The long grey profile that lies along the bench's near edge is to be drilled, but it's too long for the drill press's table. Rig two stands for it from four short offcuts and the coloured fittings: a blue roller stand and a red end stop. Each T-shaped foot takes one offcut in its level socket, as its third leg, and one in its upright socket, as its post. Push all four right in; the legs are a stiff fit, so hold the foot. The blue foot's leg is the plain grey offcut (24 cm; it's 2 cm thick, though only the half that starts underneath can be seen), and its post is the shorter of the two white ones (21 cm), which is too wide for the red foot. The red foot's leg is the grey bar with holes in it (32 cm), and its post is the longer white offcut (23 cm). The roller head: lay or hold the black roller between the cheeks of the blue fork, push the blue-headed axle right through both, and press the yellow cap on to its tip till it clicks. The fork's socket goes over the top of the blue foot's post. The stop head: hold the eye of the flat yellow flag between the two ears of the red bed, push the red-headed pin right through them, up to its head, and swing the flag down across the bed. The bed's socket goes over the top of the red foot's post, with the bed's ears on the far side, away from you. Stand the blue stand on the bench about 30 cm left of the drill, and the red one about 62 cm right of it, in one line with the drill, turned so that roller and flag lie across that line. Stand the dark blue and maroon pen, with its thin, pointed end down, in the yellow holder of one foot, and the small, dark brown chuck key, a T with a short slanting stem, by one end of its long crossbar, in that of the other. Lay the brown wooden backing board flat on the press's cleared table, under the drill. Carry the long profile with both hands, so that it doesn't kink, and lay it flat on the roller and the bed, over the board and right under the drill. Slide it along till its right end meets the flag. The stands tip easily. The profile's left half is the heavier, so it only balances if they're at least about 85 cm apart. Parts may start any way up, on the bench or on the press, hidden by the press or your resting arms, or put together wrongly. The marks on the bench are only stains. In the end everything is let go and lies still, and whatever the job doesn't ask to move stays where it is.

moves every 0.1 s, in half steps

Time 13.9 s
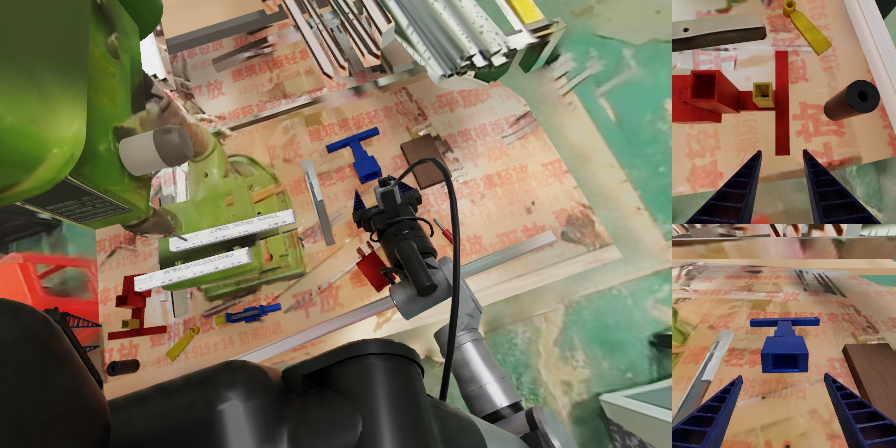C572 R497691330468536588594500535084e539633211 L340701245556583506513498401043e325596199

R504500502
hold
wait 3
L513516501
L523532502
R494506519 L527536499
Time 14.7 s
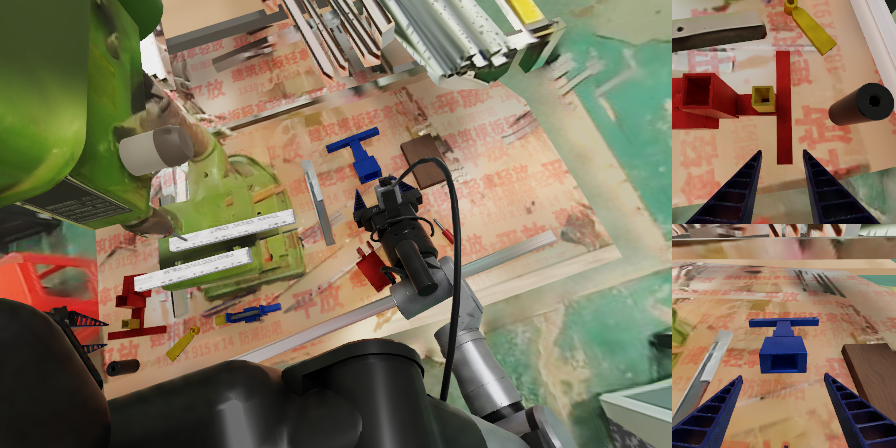C572 R498691331468535588594500535084e539634212 L342705245556583506513498401043e326598200

R487512538498502499500 L523532497
R483514538 L520528500
R483514532 L520528500
R487514529 L511520500
R488514527 L505512498
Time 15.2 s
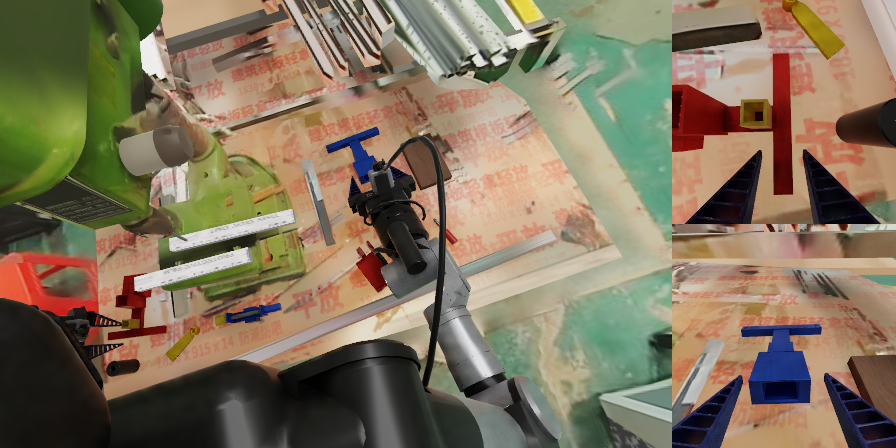C572 R495694340469536588594500534084e536638220 L347711246556583506513498401043e327602201

R491510516500500500460 L501504498499500502460
R494504504500500500460 L501502498499502502460
R496502498500498500460 L502500501500502500472
R496502498500498500460 L500500500500500500483
R498500499500500500460 L500500500500500500483
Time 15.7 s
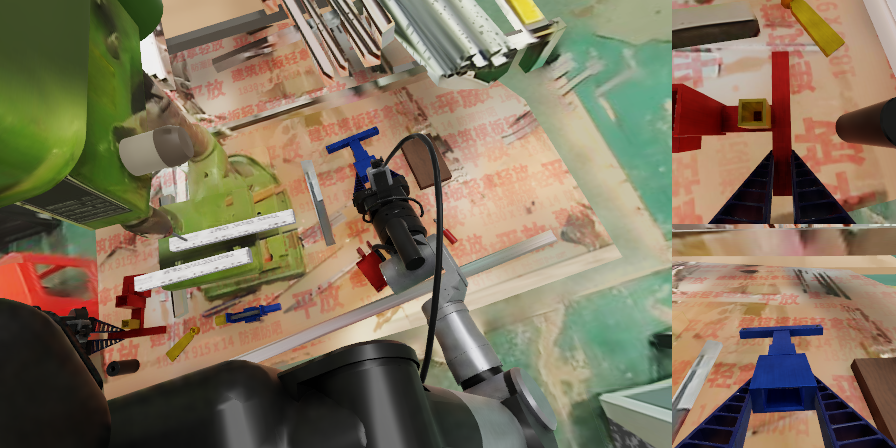C572 R494695341468536588594500534055e535638222 L347711245555583505512498401018e327602201

R498500499500500500460 L502500501500500500483
R500472491 L502464501
R502442486 L501430503
R502420486 L501412507
R498408490 L506410511
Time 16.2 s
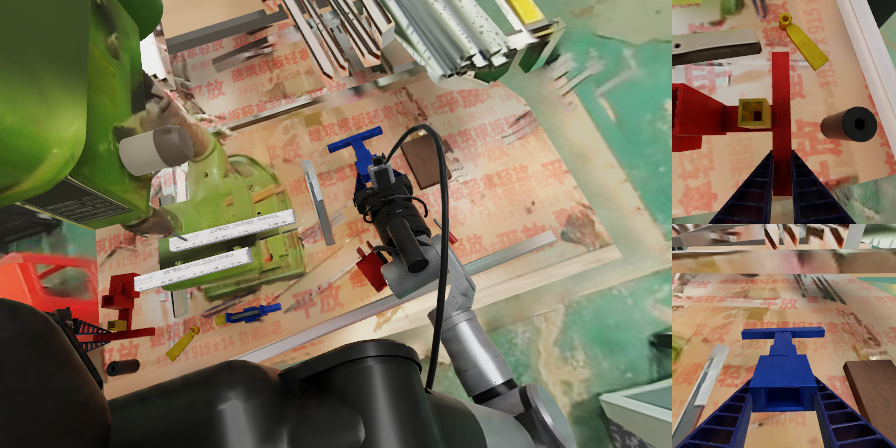C572 R495685338469538587594500533054e538635218 L346699244555583504513496401018e325593198

R498444495 L505446509
R497474503 L506480511
R497490503 L506494505
R497490503 L504496506
R497490503 L504496506
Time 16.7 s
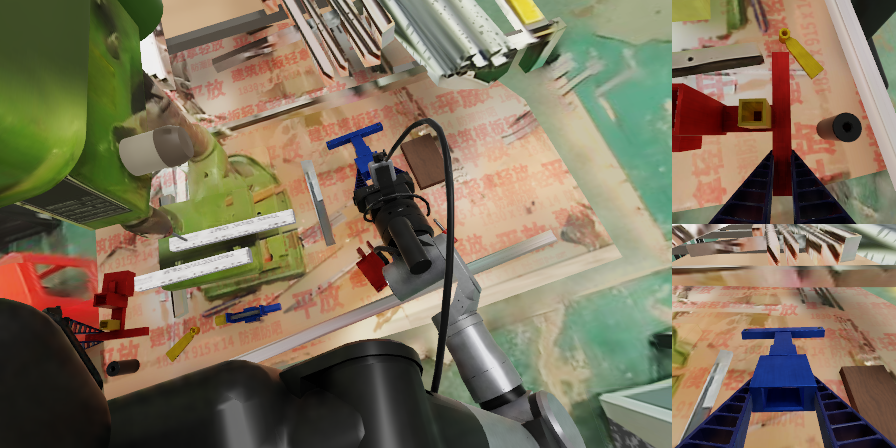C572 R496682337469537587594500533054e541633216 L347694244555583504512497401018e324589196

R496490505 L501496507
R496488505 L501496507
R496488505 L502496505
R495484496493498506490 L531492503501498498490
R498478486484498511490 L562488504502496496490
R498474484484498511490 L580486498
R499480493493498506490 L547492497
R499480493490498507490 L549490498502498496490
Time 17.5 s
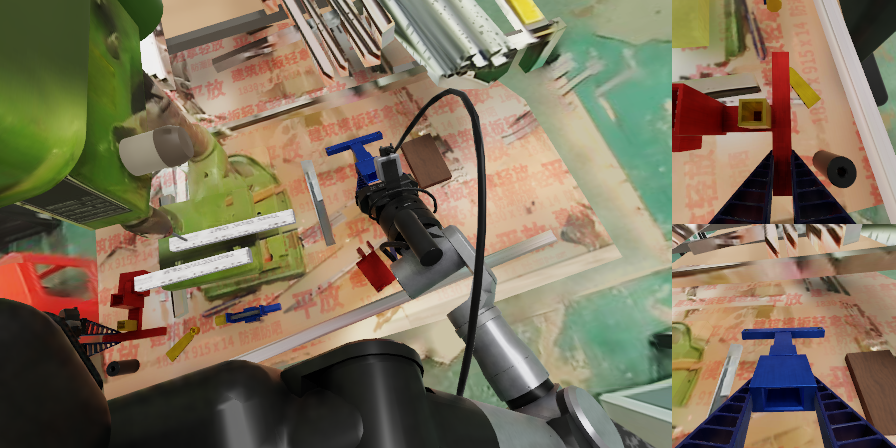C572 R496680333465546582594512533054e548627218 L359693244556582506515497401018e324586194

R498478486484498511490 L561490501
R498474486484498511490 L580486497501498494490
R499482493492498507490 L548488500
R499482493492498507490 L545490503
R499480487484500511490 L560492503503496499490
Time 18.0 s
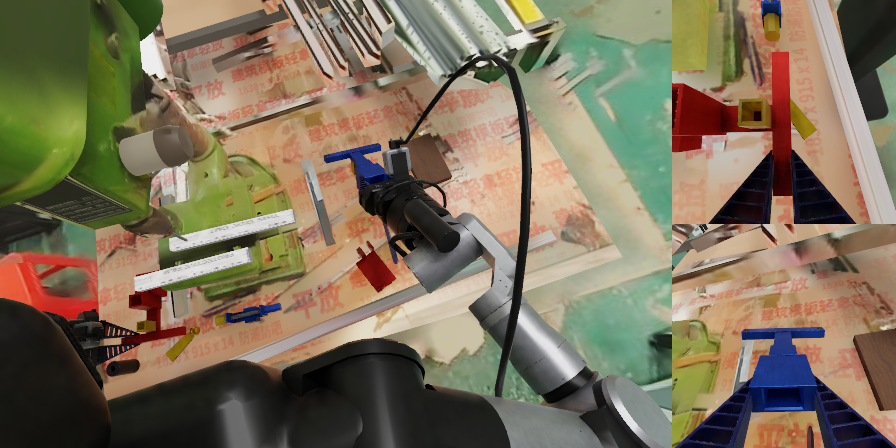C572 R496677329461555574592525531054e555617222 L372692243557582508518497402018e324585194

R500476485483498510490 L582486502502498495490
R499482493493498506490 L549488502
R497484492492498507490 L550490507502500495490
R491482485484498511490 L562494508504498495490
R494478484484498511490 L583490506503500493490
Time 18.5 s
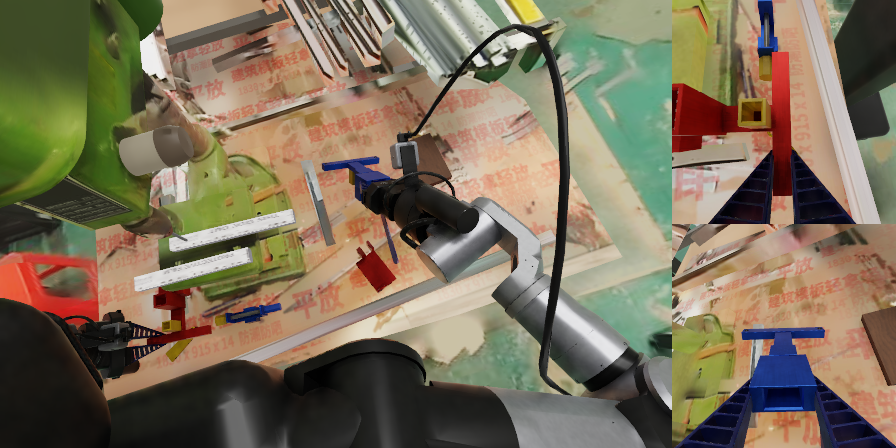C572 R496674324455562565589537526054e561606228 L387691243560580510520497402018e324587195

R495484491492500507490 L552490506502500495490
R493488490490500507490 L551492510502502495490
R487488485484500511490 L563496511502500495490
R486486483484500512490 L583490511504500491490
R493490492492500507490 L550492507505502494490
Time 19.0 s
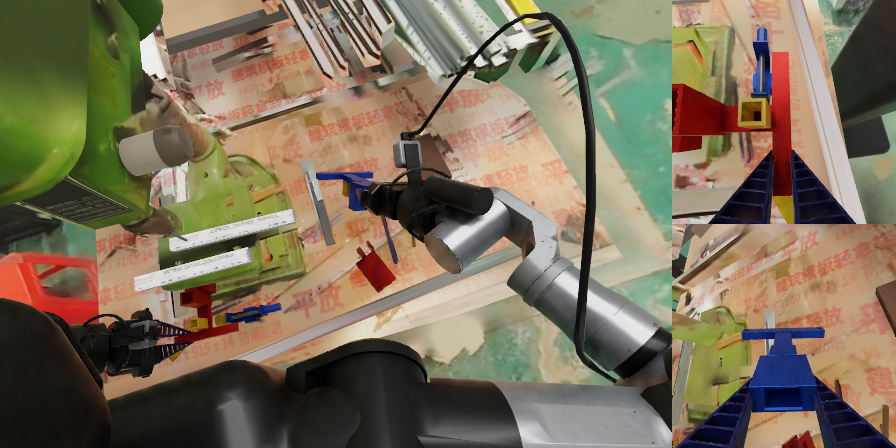C572 R495673319451567556586547520054e564597232 L402690245563577511521497402018e325592200

R493492492490500507490 L549494509505502494490
R486490483484500511490 L564498513503500493490
R484490482484500512490 L584492513503502488490
R491494491490500507490 L550492511503502493490
R495494491490500507490 L548494511503500493490
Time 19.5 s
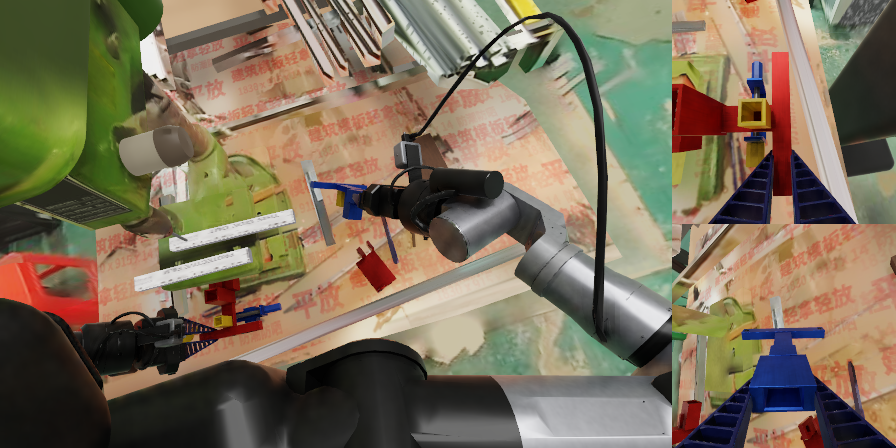C572 R492672315445569547582556513054e565593235 L415691246567573512520497402018e327599205

R489490484484500512490 L563496515503500493490
R490490483481502513490 L581494515505502489490
R494492493492502507490 L550494511503502493490
R498488495492500507490 L548496511502500495490
R499484487484500511490 L561498516505500494490
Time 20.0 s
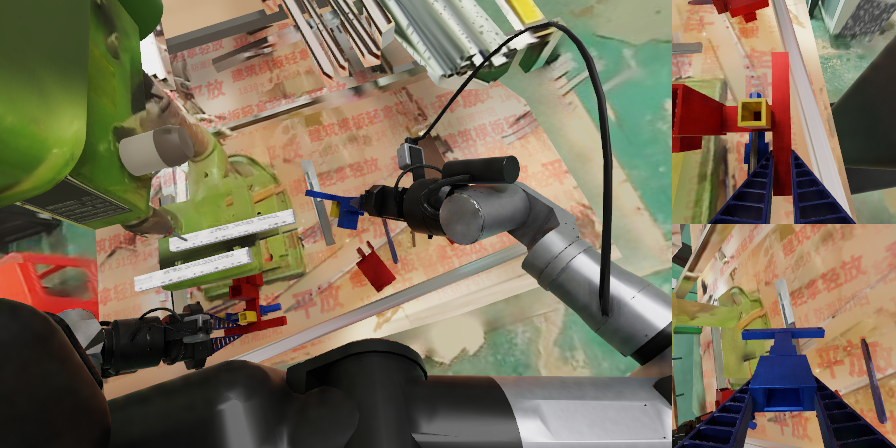C572 R491671310439570537577564503054e565593235 L429692249570570512519498402018e331609209

R500484485483500514490 L581492515504500486490
R500488496491500509490 L545494512501500492490
R504486495490500508490 L544496515502498496490
R508480488485500513490 L560500523503496497490
R510480487483500514490 L581494521504496491490
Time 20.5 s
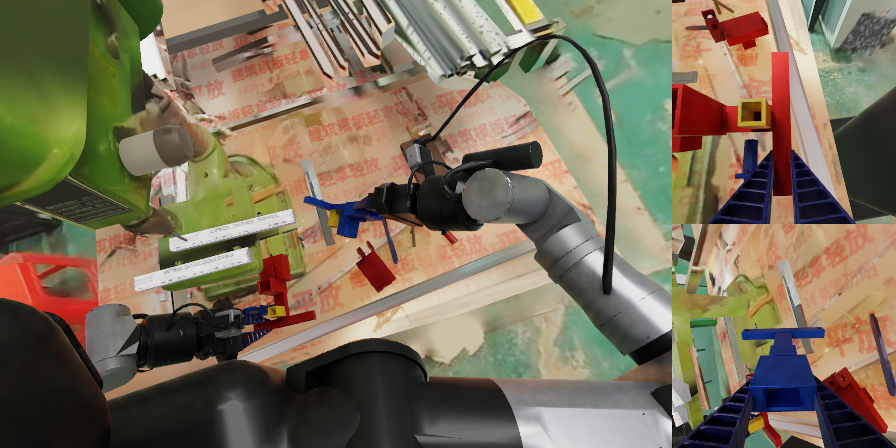C572 R493668306432568527570571494054e565595234 L444693252573566514520498402018e340622212

R507486494490500508490 L546496514502496495490
R507484494490500508490 L540502524499490502490
R511478485483498514490 L551512538499482508490
R515478487483498514490 L562504539499482506490
R517474486481500518490 L548512539495476511490
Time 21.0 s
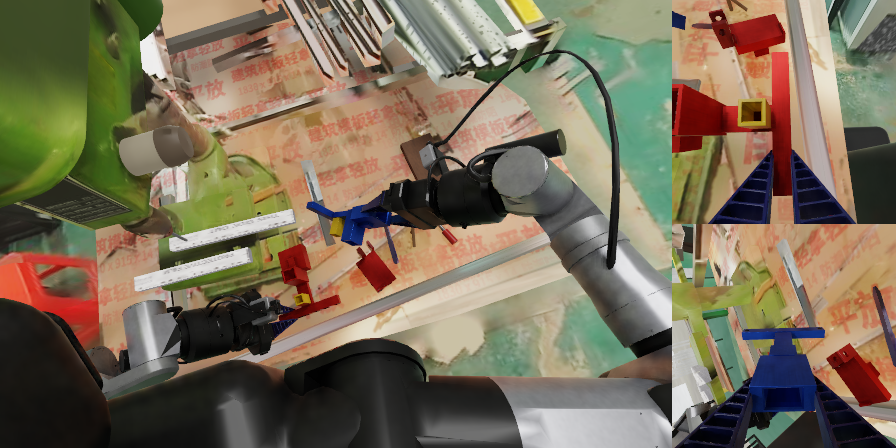C572 R496665302426565517563576485054e564596235 L455696257568570520530498405018e351634212

R521468479475500522490 L541516549494470517490
R523468478472500523490 L541516549494470517490
R522472479473498521490 L539516546495474515490
R513482486483498514490 L524508530496484509490
R511482490486500511490 L515512520498490504490
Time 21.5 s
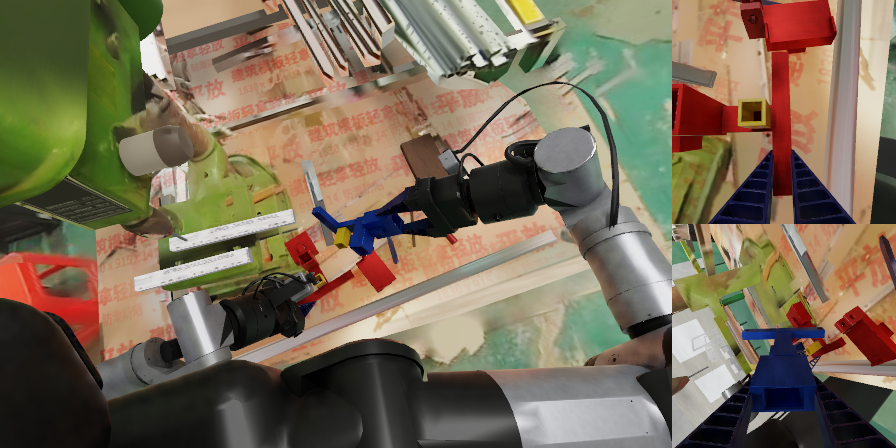C572 R501658296416554503550580467054e563598238 L463703267550582529552499414018e373644216

R509478484483498514490 L511520520500490504490
R509480484483498514490 L512520516500492504490
R506486492489500510490 L511512509e512496518
R506488492491500509490 L507508508e498492519
R505486489491498509490 L505504509
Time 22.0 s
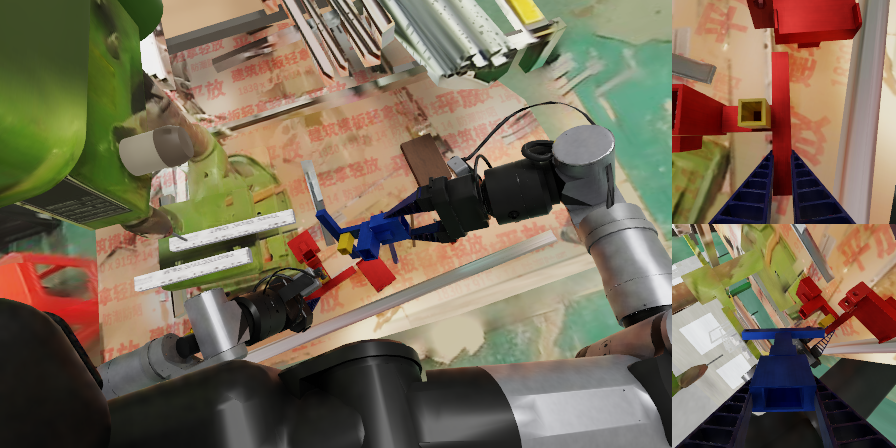C572 R504655293411546496543580458054e563600240 L464708269546583531556500417018e376644218

R504486491491498509490 L504504506
R501486492492500507490 L504502506
R501488494492500507490 L504500506
R501488492492498507490 L505500504e496494514
R502488495495498506490 L506502505e495492515
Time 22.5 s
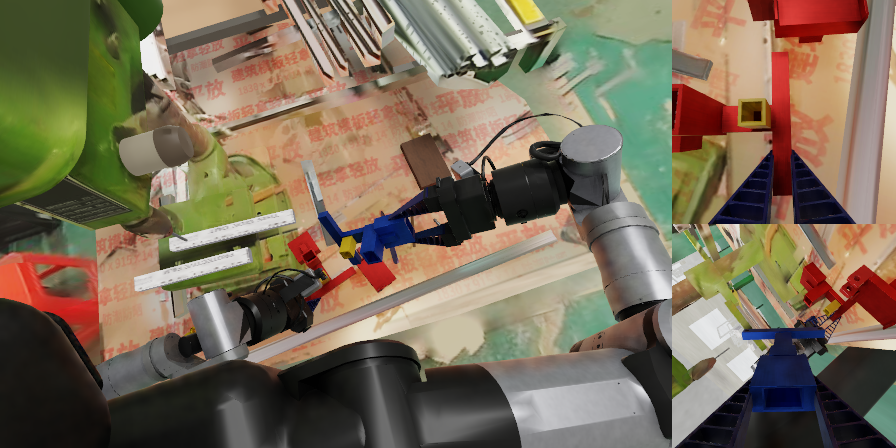C572 R506653291409542493540578452054e562601242 L464710269546584531556500417018e376644219

R501488494495498506490 L504500506
R500492496498500505490 L506496507
R496494498e503492503 L504494506
R496494498e502490505 L504494506
R497496497 L504494506
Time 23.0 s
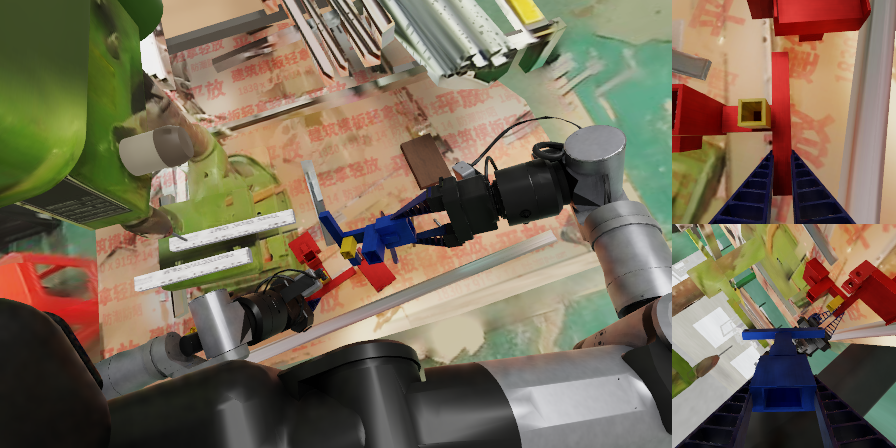C572 R506652291409540493538578451054e562600243 L464711269546583531556500417018e376644219

R497496497 L504494506
R496494498 L504494506
R496494500 L504494506
R496494500 L504494506
R496494500 L503494503
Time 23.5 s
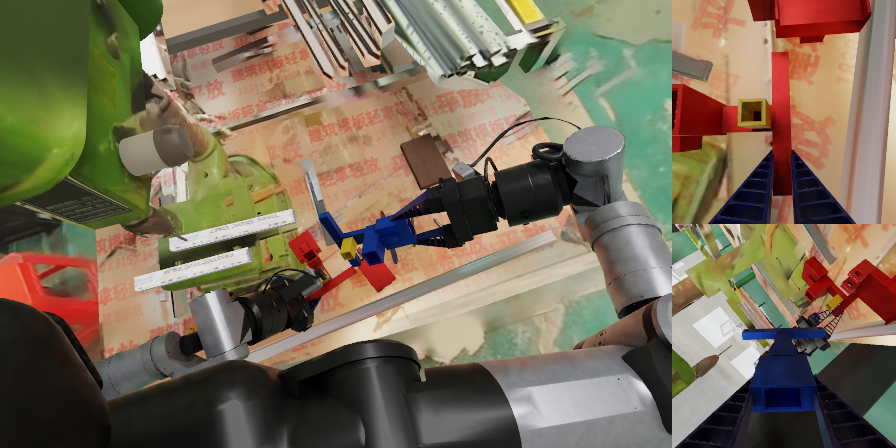C572 R506652291409540493538578451054e562600243 L464710270546583531556500417018e376644220

R496494498 L503496503
R496494498 L504496502
R498496499 L502496501
R498496499
R498496499
R498496499
R498496499
R498496499
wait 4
L500504500
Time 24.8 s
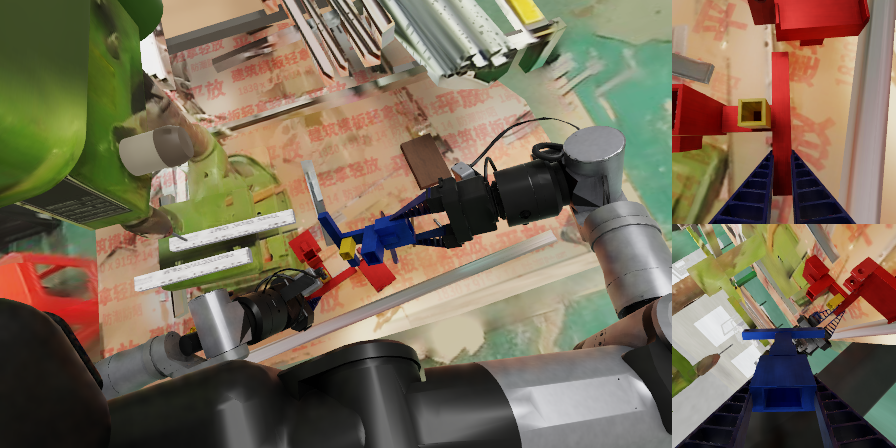C572 R506652291408539492537579451054e562600243 L465710270546583531555501417018e376644220

L500510500
L500510500500498500525
L501506498499498502525
L502504495497500501520
L496506494
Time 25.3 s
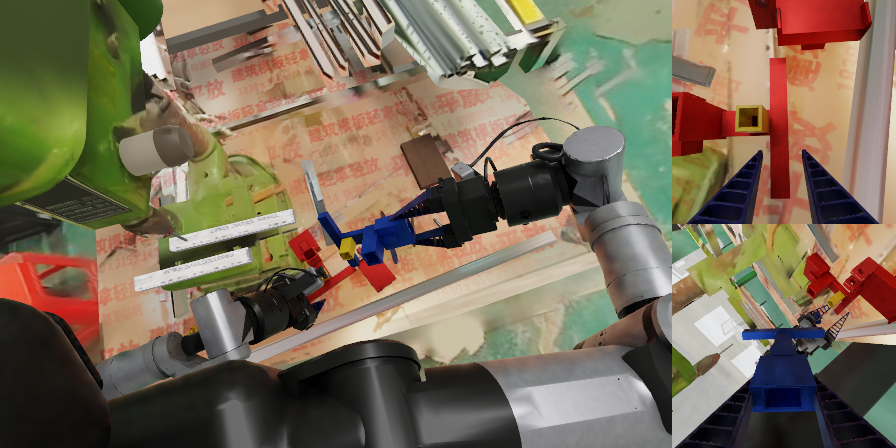C572 R506652291408539492537579451054e562600243 L466710271547582532556501417041e376644219

L494508495
L495508496
L495508496
L489480484499502502521
L484454471499506502521
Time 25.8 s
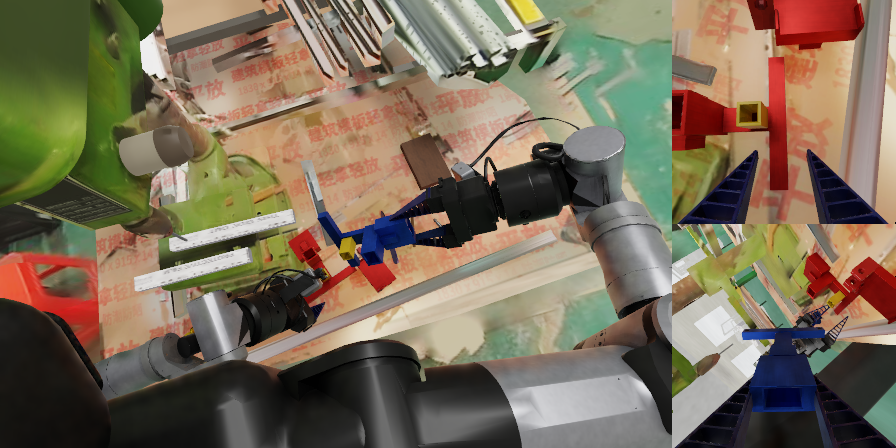C572 R506652291408539492537579451054e562600243 L465708270546583532556501417050e375644219

L487458475500506500512
L515464481502514501500
Re501488507 L537462477502524501500
Re502486510 L542464479504524500500
R501506498 L537468481504526500500
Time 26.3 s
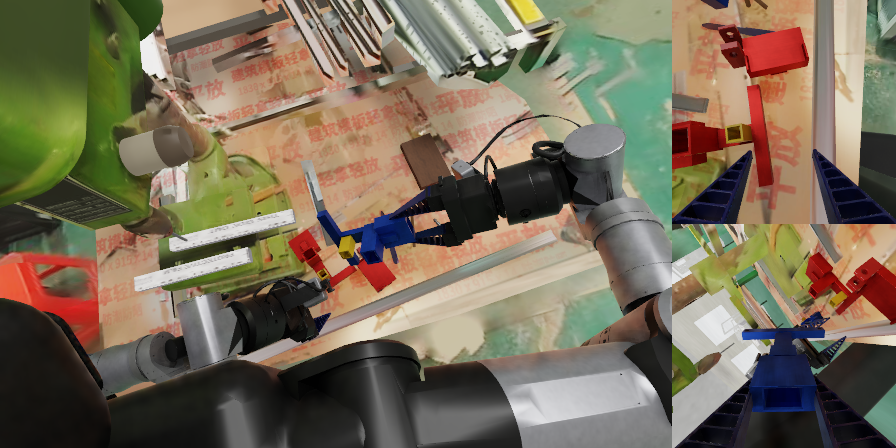C572 R506651291408539492537579452054e563598243 L471695264553581526541503409062e374641224

R501506498 L544464476504530500500e514478546
L536470483504524500500
L527464488507526499500
L526452492510532498500
L515440505514534493500
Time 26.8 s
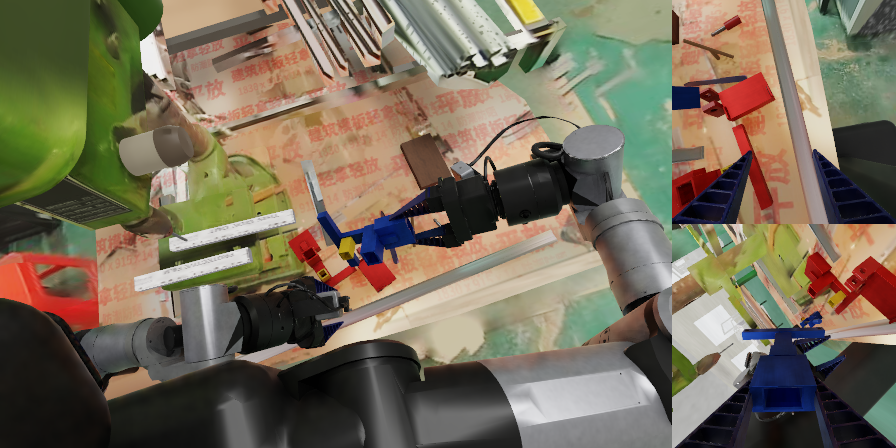C572 R506652291408539492537579451054e563598243 L480683261561577517515509402062e375635234

L503440512517532492500
L485442519517524490500
Re501488507 L480438520520518485500
Re501488507 L481458513514510489500
R481502483486506498490 L473462507513500486500
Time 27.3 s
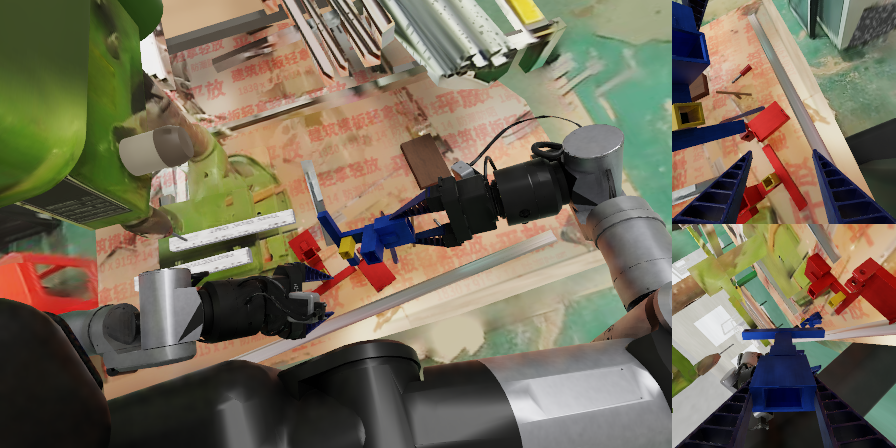C572 R505652291408539493537578449054e563596244 L478667265573566517501525403062e365629236

R462502468471512496490 L463452510518492480500
R467498470479506497490 L470472504510492487500
R466498469479508497490 L470472499509490484500
R456498467471514496490 L459460508516484479500
R469498471481506498490 L470480499508490486500
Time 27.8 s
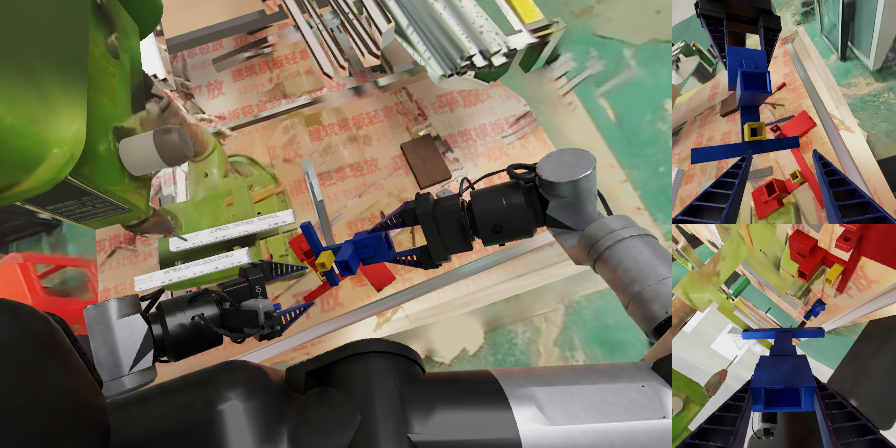C572 R496652283409541493533563430054e565590238 L469656268581549533515537408062e353630222

R474498475485504500490 L477482496506492487500
R469500477481510498490 L472476505509490484500e477514433
R468498473480508500490 L469482501508490486500e481514430
R480498482487504499490 L479492502503492493500
R482498486489504500490 L492504499
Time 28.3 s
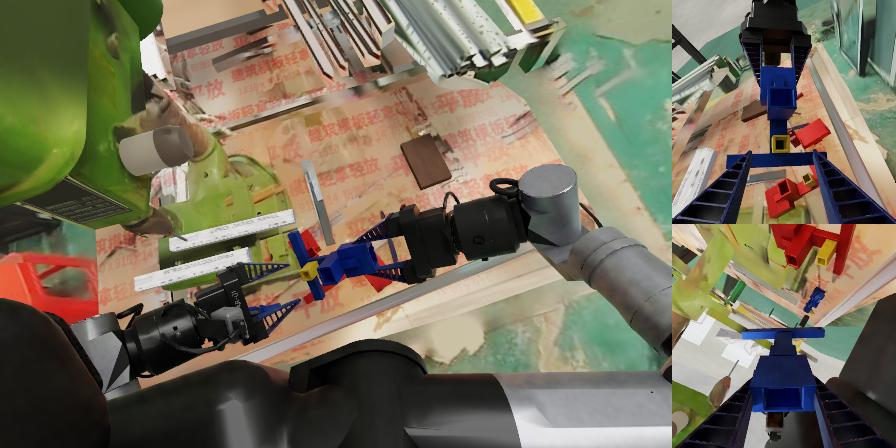C572 R489652279409541493529551419054e566586236 L464650268583537542525542413062e348632210

R483498484489504500490e501500487 L496508498
R483498484489504500490 L497508497
R487500490494502499490 L499510497
R489500491494502499490 L498510499
R491500491494502499490 L496510498
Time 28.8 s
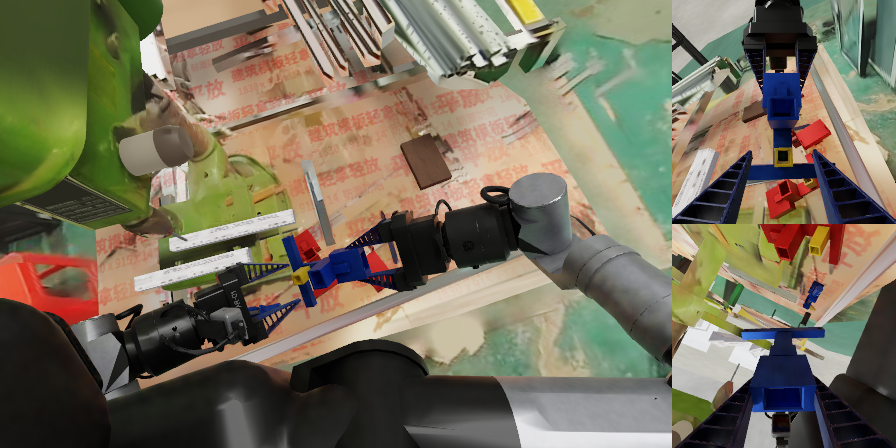C572 R486652276409541493527545415054e566586235 L464649268583537542526542413062e348632209

R492498490494502499490 L496510498
R491498491 L498510499
R491498491496502500490 L498510499
R492498494 L496510498
R495500496 L498510499
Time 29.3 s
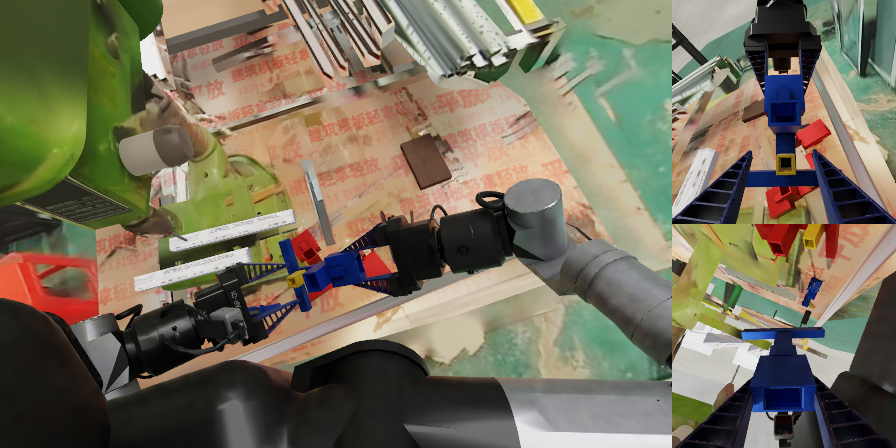C572 R484652275409541493525542413054e566585234 L464650268583537542526542413062e348632209

L498510499
L498510499
L498510499
L498510499
L498510499
L498510499
L499508497
L499506497
L499504497
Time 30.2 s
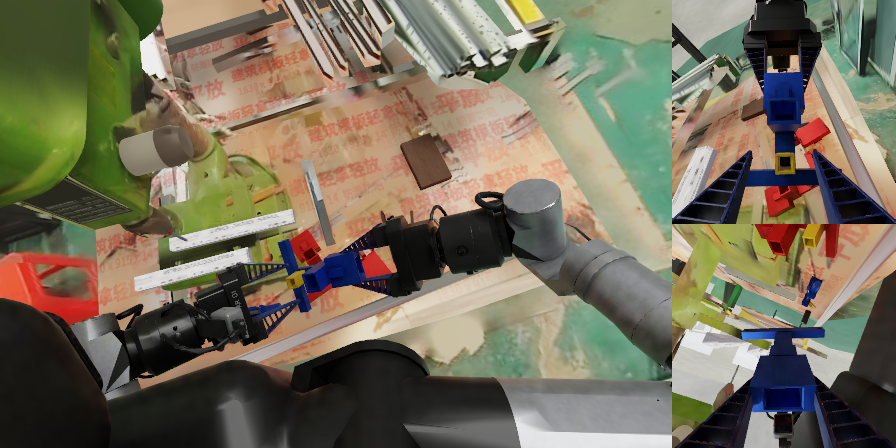C572 R484652275409541493525542413054e566585234 L464651268583538542525541413062e349633210

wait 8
L518510508
L536522516501500498500
L540522518
L532518517
L530512516
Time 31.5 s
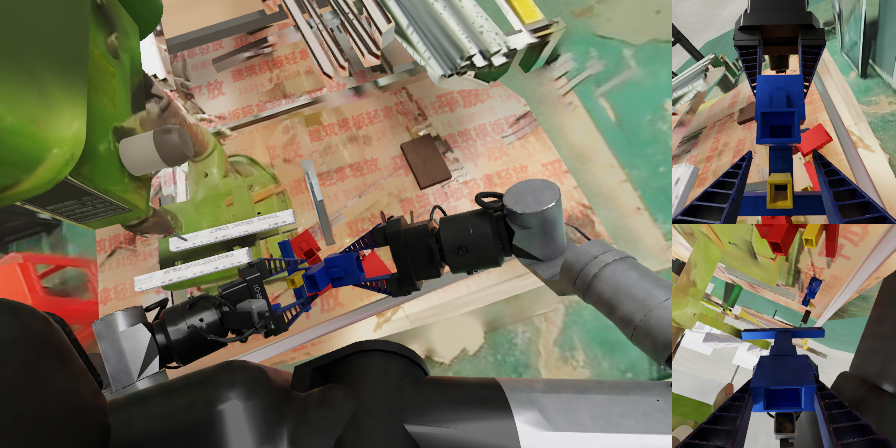C572 R484652275409541493525542413054e566585234 L472655271583537542526541413062e356637212

L530512516
L530512516
L529514518
L517508512500500500460e522512501
L505500504500500500460e511508496
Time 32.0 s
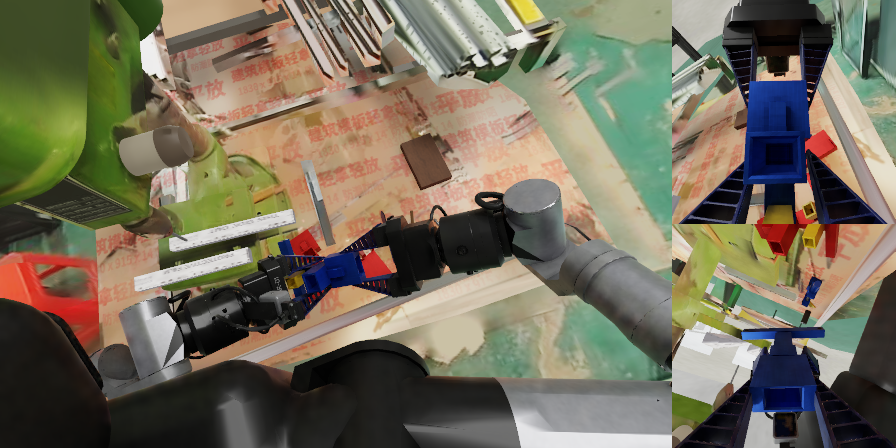C572 R484652274409541493525542413054e566585234 L478658275583537542526541413041e362640215

L499498502500500500460
L500498500500500500468
L502498501500500500468
L502500501500500500468
R502498501500500500530
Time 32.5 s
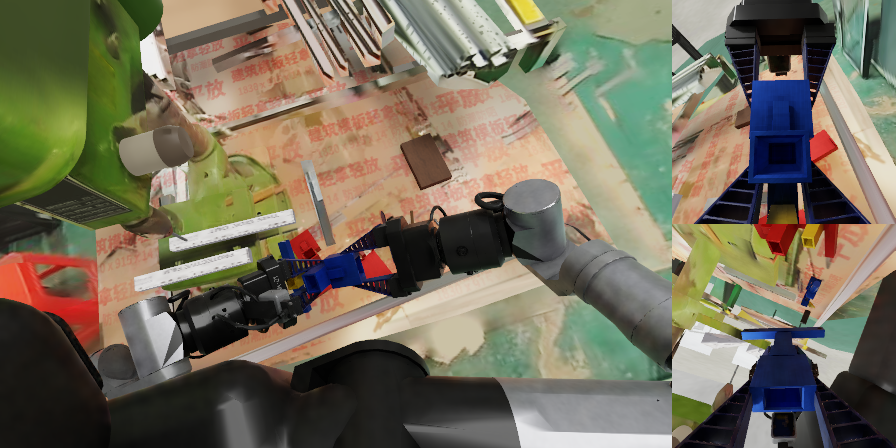C572 R484652274409541493525542413056e566585234 L477658275583537542526541413033e363640214

R502498501500500500530
R502502501501500498524
R503506499499500497506 L504490502
R503506499 L502490501
R504506500 L502490501
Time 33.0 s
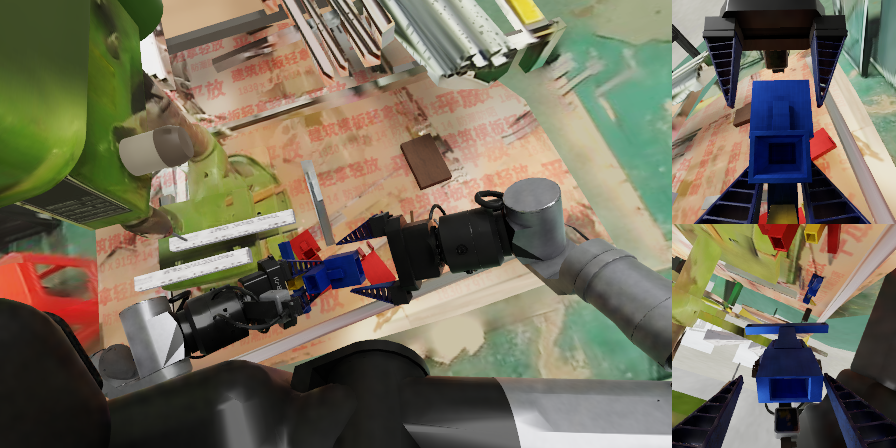C572 R484651275409540493525541412083e566585234 L477659274582538542526540412033e363641214

R504508500 L502494501
R522500501 L502496501
R534494502 L502496501
R536494503 L502496501
R522500501e501504487 L501496503
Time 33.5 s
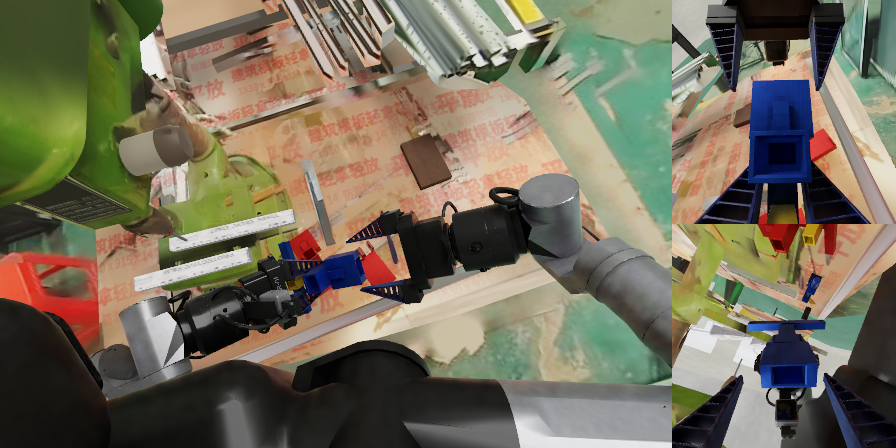C572 R488649275409540493525541412083e566583233 L478658274583538542526540412033e363641214

R517502501e501508487 L499496502
R519498502
R522500501
R518502499
R515502500
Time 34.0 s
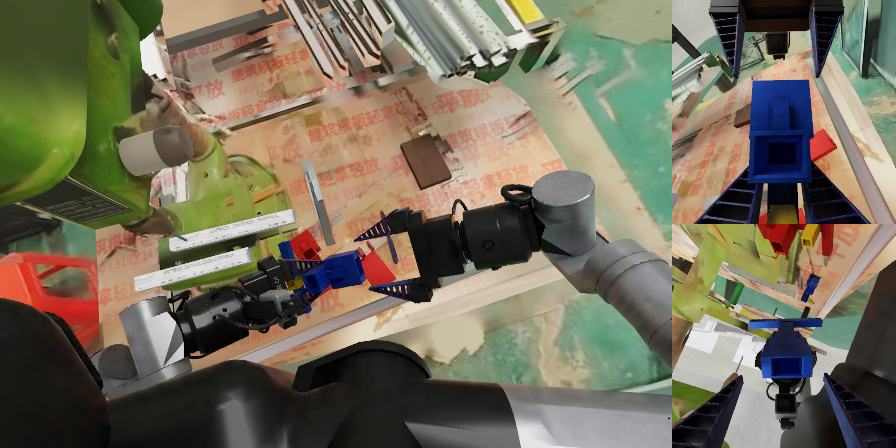C572 R492647275409540493525541412083e566583231 L477658275583538542526541412033e363641214

R514502502
R514502502
R513502499
R512504499
R509506500
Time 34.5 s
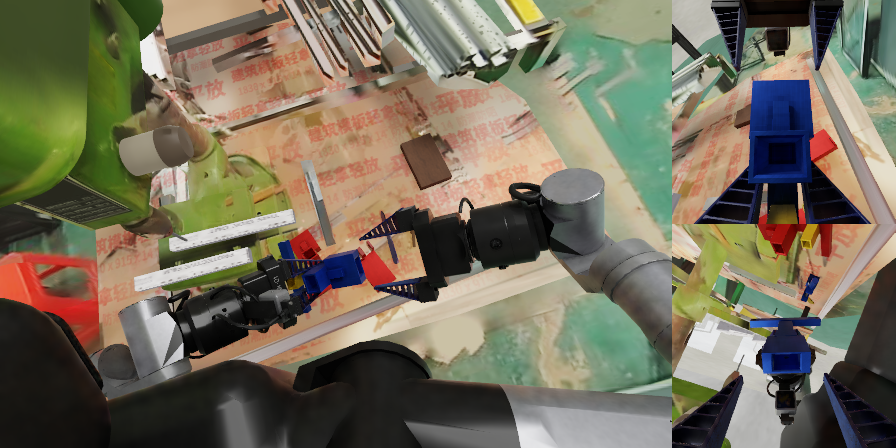C572 R494647275409540493525541412083e566583231 L477658275583538542526541412033e363640214

R506506501
R504506500
R504506500
R504506500
R503504499
R503504497
R503504497
R503504499
R501504498
R501504498
R503504499
R503504499
R503504499
R503506499
R503506499
R503504499
R503504499
R503506499
R503506499
R503504499
R503504499
R503506499
R503506499
R503504499
R500520515509488491500
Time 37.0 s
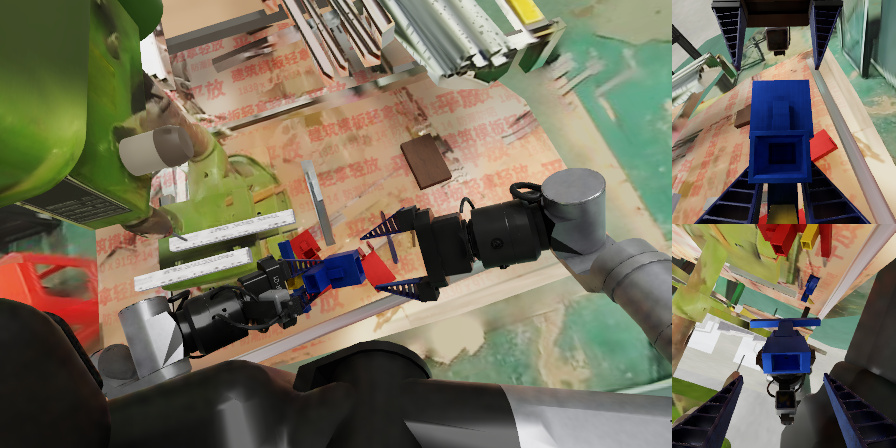C572 R494647276409541492527542413083e566583233 L477658275583537542526541412033e363640214

R499536532517476481500
R492540542521474479500
R486540540521474479500
R483540538521474479500
R479538541522476479500
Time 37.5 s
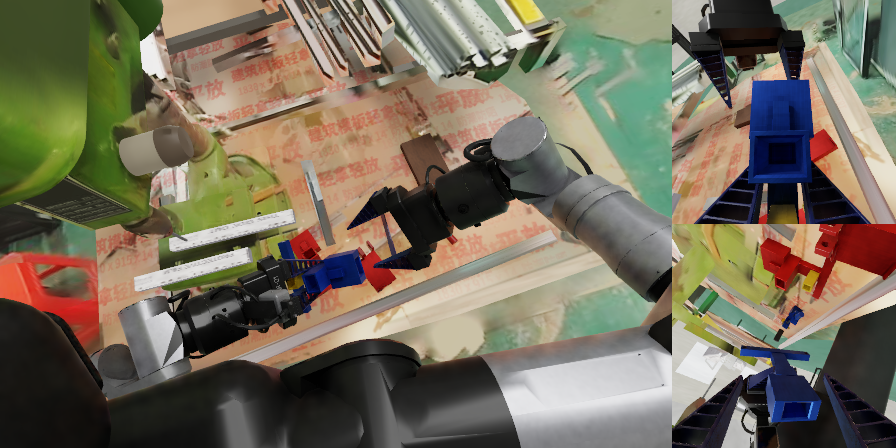C572 R491656284420558481551548429083e564584247 L477658275583537542526541412033e363640214

R479538541522476479500
R478538540522474479500
R478538540522474479500
R478536540522476479500
R478536540522476479473
